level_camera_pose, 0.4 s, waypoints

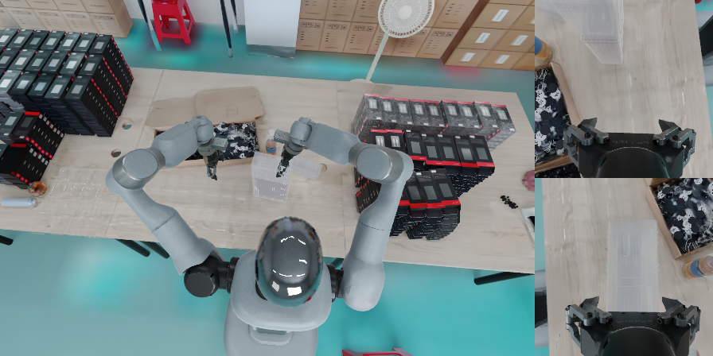R 64 1097 633, -25 97 6, 22 0 97, 100. L -206 1137 638, 13 99 -2, -22 1 -98, 102. Camera 1395, 1 88 47, 100 -1 0
R516774408475597506522500597100 L449784409513599498478501402102

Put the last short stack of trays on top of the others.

R524760408473596505518500598102 L449784409513599498478501402101
